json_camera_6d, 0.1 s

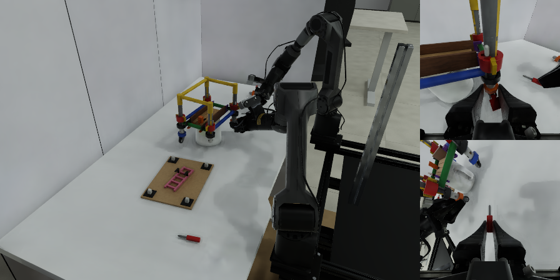R 173 -118 1278, -54 84 -5, 0 6 100, 11. L 97 -64 1177, -62 -2 78, 73 -37 57, 29. Camera 643, 0 -84 -55
{"right": {"position": [0.173, -0.118, 1.278], "rotation": [-0.845, -0.534, 0.032, 0.001, 0.059, 0.998], "gripper": 0.011}, "left": {"position": [0.097, -0.064, 1.177], "rotation": [-0.283, -0.927, -0.247, 0.733, -0.375, 0.568], "gripper": 0.029}}

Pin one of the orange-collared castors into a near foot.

{"right": {"position": [0.165, -0.133, 1.260], "rotation": [-0.854, -0.495, -0.162, -0.173, -0.024, 0.985], "gripper": 0.000}, "left": {"position": [0.097, -0.064, 1.177], "rotation": [-0.283, -0.927, -0.247, 0.733, -0.375, 0.568], "gripper": 0.019}}
